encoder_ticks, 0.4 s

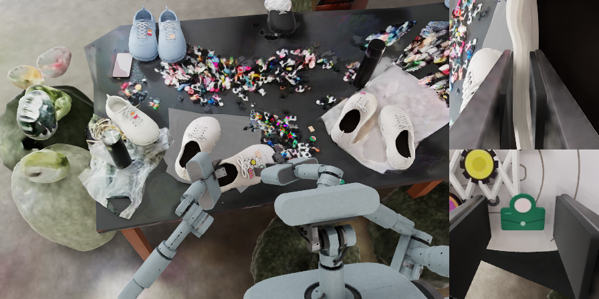R joints -24 91 -147 109 4 -82 -132, 536 -24 148, 49 42 -76, 33 -90 -29, 41. L joints -146 -83 138 -115 7 68 36, 583 123 144, 69 -38 -62, -71 -19 -67, 8. Camera 4 190 1244, 50 -8 -86, -16 -99 0
1778,3079,375,3294,2093,1110,548,41,391,1098,3618,737,2127,2826,2457,8

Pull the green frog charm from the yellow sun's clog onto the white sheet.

1768,3093,388,3286,2085,1111,530,0,390,1097,3618,738,2129,2827,2455,0
